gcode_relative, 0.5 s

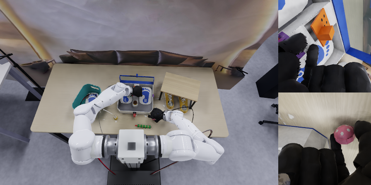R 316 -164 16, -13 16 -98, -77 -64 0, 29, tips -44 -126 197, -23 -159 195, -42 -128 96, -29 -131 86, -8 -124 84. L 536 -23 72, 35 14 -93, 23 -97 -7, 12, tips -7 145 195, -7 158 181, -28 134 93, -16 135 89, 2 128 78. Camera -147 -24 1279, 49 -2 -87, -2 -100 1

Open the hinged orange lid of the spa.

T1 G91 G1 X0.0 Y0.0 Z0.0 A0.0 B0.0 C0.0 S0.0
T2 G91 G1 X16.3 Y-2.0 Z-4.5 A-0.5 B-2.6 C0.3 S11.0
